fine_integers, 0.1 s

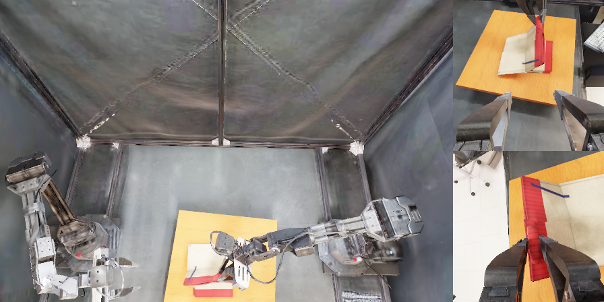R -124 -8 218, -32 65 -69, 87 -8 -48, 10. L -137 224 298, 14 -80 -58, -99 -16 -1, 50. Camera -214 -6 1243, 44 -1 -90, 1 -100 2
-12420,-829,21821,-18554,-14190,-1948,1032,-13676,22398,29846,18060,-15374,9363,4983

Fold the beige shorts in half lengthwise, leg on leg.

-14592,-759,19768,-18405,-15337,-3216,0,-13667,22400,29826,18056,-15402,9354,4958
